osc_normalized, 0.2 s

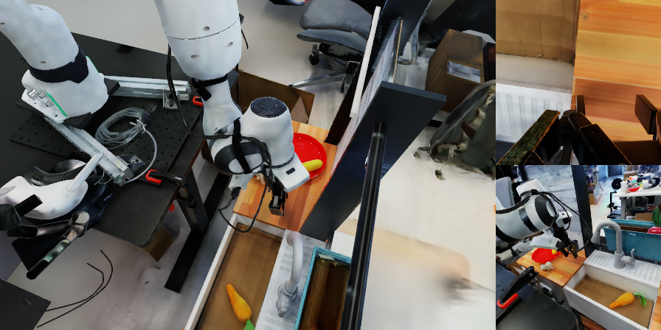R 585 -16 159, 21 -8 -98, -14 99 -11, 54. Camera 625 -376 914, -20 50 -84, 93 37 0

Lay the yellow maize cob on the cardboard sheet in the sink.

[0.014, 0.122, 0.016, -0.009, 0.010, 0.096, -0.24]
